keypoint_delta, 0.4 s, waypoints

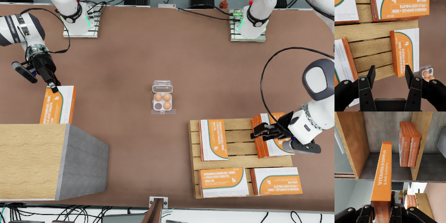R -432 729 325, 53 -4 -85, 1 100 -4, 25. L 346 742 147, -38 92 -10, -93 -37 8, 57. Camera 1040, 0 95 32, 100 0 0

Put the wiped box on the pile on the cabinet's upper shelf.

R500511392494530494493481497 L574523445573537458593486474
